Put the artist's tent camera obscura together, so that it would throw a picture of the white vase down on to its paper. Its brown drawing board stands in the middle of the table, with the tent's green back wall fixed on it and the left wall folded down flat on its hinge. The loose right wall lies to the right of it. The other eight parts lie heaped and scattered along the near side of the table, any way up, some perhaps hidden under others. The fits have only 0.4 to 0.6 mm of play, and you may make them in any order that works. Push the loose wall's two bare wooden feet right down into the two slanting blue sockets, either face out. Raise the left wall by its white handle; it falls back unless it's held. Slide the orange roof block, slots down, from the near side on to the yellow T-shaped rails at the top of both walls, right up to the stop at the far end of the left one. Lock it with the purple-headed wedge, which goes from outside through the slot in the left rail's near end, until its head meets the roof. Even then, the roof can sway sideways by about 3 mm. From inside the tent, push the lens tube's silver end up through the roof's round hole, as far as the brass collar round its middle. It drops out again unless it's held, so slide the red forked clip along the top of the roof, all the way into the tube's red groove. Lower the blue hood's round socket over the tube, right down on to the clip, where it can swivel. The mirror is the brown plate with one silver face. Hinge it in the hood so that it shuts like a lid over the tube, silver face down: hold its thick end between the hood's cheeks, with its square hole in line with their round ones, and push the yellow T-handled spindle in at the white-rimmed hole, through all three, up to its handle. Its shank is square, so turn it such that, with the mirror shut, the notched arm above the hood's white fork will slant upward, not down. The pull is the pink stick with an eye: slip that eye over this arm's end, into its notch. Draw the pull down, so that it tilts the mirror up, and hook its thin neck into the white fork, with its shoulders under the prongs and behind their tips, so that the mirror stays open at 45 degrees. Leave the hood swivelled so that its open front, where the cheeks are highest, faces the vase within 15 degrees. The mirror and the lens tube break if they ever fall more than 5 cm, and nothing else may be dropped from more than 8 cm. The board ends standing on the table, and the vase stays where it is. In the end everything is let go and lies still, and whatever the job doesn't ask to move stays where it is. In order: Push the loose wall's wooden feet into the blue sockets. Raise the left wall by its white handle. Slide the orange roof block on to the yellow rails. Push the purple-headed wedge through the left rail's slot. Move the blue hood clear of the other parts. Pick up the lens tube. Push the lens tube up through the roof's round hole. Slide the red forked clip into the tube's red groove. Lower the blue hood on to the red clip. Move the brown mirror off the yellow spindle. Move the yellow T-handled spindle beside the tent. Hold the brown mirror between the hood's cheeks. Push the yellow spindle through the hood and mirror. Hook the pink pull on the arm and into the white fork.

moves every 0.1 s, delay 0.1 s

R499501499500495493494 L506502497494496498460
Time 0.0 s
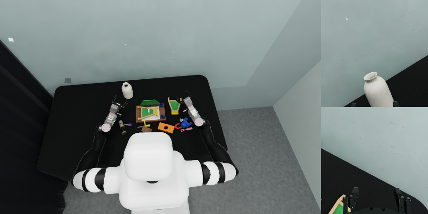C560 R538773439463506593586464537072e591755304 L430778433529504596591530471073e397755292

R499501499500491486494 L512504493488492496460
R501501499501490484495 L525503487488491495463
R500502498501490485500 L531505484489492495482
R500502499500493490500 L527505487492495496493
R500501499500494491500 L527505487493496497500
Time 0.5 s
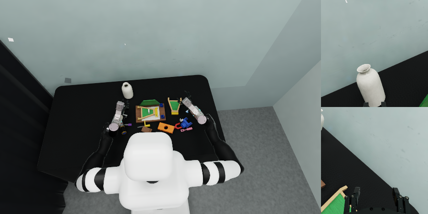C560 R537774438452514586570447548067e596750306 L438780429516521596596520480026e402758290

R499503497500493489500 L530507484492495497500
R499503497501492489500 L535508482492495496500
R499502497501492489500 L535508483492495496500
R499504497500493489500 L535508483492495496500
R499503497500493489500 L535507483492495496500
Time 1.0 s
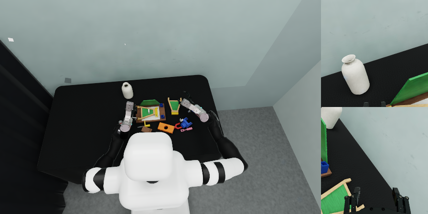C560 R536776436444523580552435555067e600746309 L452784422508533594598514487025e413762288

R498503496501492489500 L534508482491495497500
R498503495501492489500 L535508482491495496500
R499505495500493489500 L535507483492495496500
R498505494500492488500 L534508483491494496500
R496504494501491487500 L535509482489493496500
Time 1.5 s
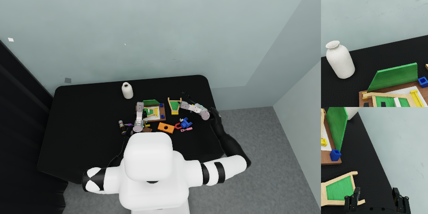C560 R535778433440534572531426560067e602741312 L467788414500547588600507496025e429766288

R497503495501493490500 L529507486491494496500
R496504494500492488500 L523505490489493495500e525498510
R495507492500489485500 L516506491486491495500e526496515
R495505492501488484500 L511498498493495498500
R496506491501489484500 L506498500
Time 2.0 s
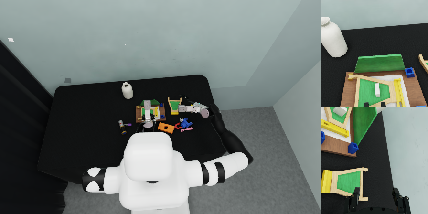C560 R533782430438548562502422562067e604737315 L478792408493563577600501509025e444765291

R495507491501489484500
R494507490501488484500 Le484501509
R494507491501488484500 Le480501511
R495506491501489484500 L498498502
R494506491500489484500
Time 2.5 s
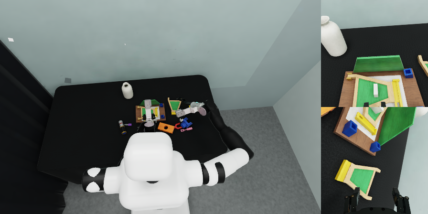C560 R532786425444565552467425558067e604734320 L479791408492564577600500509025e442765294

R492506490500488484500 L501501499
R492506491501488484500 Le483500510
R493506491501488484500 Le481499511
R493506491501488484500 L498499501
R492506492501488485500
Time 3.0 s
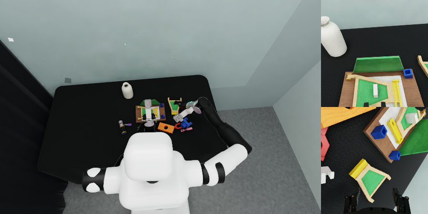C560 R530790420456579542436439547067e602732326 L479791408492564577600500509025e439765296

R493506492500488485500
R494505492500488484500
R494503494501488484500 Le488499507
R493503494501489485500 Le488499507
R495502496500493491500 L498499501
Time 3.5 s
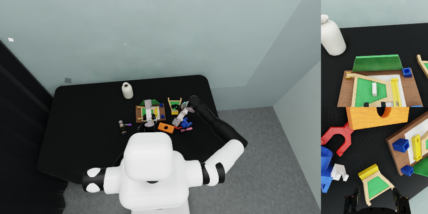C560 R529794416472589536413461531067e598730332 L479791408493564576600500509025e437765297

R495502497500492490500
R498503497501490486500
R495503496501488484500
R497502496500488484500e489487518
R497501498500488484500e488484520
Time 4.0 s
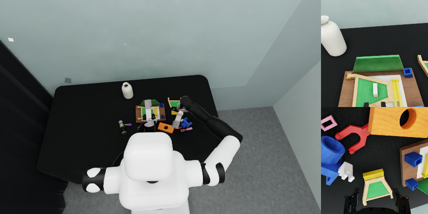C560 R527795414488594533403482515067e593729338 L479792408493564576600500509025e436765298

R500499501501488483500
R499500501501493490500 Le494499503
R498500500500498497500 Le494499503
hold
hold
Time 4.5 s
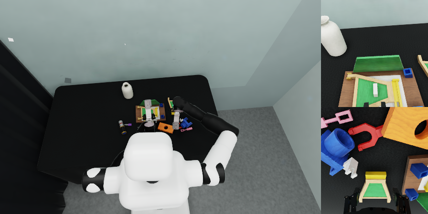C560 R527795414500594534400500503067e588725343 L479791408493564577600500509025e435764299

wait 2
R500509504 L500507508
R501519507501500500500 L500514516500501499500
R501525507 L498517520
R501527506e493500504 L496517521
R500522506e494498505 L497514519
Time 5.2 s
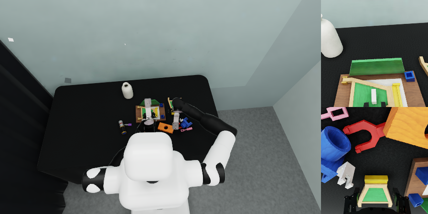C560 R527802417500594534400499502067e586727344 L479797414494564577600499508025e434763303

R502516506 L498512515e493494516
R500508503500500500460 L500506508501500500475e493496511
R500504500500500500460 L497501504501500501475
R500501500500500500460 L499500500500500501486
R500501500500500500460 L500500500500500500491
